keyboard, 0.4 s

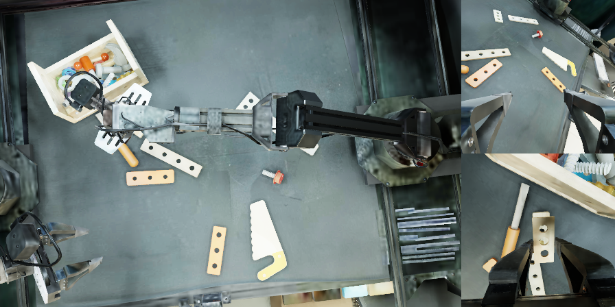R -224 1034 163, -18 98 12, 55 -1 83, 28. L -263 901 -98, 83 49 27, 49 -43 -76, 61. Camera 1097, 0 100 9, 100 0 0

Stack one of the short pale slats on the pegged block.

R> x28
